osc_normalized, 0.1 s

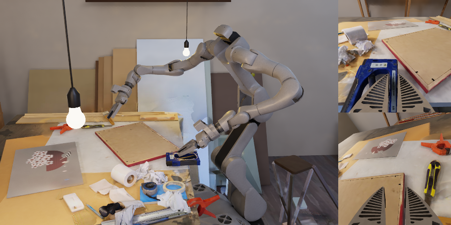R 658 -321 100, 61 47 -64, 30 -88 -36, 53. L 382 228 44, 78 -24 -58, -30 -95 0, 20. Camera 982 1685 855, -32 -88 -34, -94 34 0

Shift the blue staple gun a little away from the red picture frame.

[0.000, 0.000, 0.000, 0.000, 0.000, 0.000, 0.09, 0.029, 0.029, -0.002, 0.004, 0.002, 0.083, 1.00]
